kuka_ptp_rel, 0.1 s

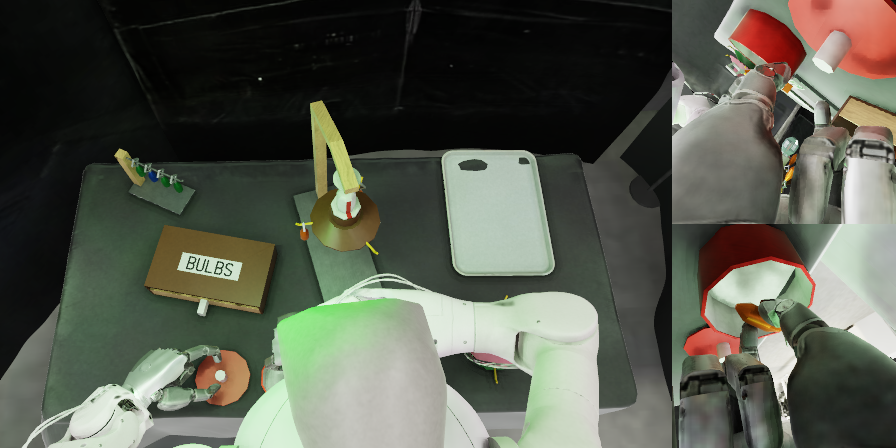R joints 65 -25 -5 105 -128 24 9, 221 113 71, -19 7 -98, -34 -94 -1, 11, tips -42 -86 194, -43 -106 195, -26 -78 97, -6 -80 91, 13 -86 81. L joints -53 -61 99 108 -101 -14 29, 218 265 62, 2 -70 -71, 100 3 1, 40, tips -48 73 196, -47 121 197, -25 79 97, -4 81 92, 15 86 82. Camera 48 38 1169, 40 -2 -92, -3 -100 0

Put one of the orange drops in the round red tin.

R: PTP_REL {A1 -0.07, A2 -0.18, A3 0.14, A4 -0.02, A5 -0.22, A6 -0.14, A7 0.40}
R: GRIP(4.0)
L: GRIP(41.6)
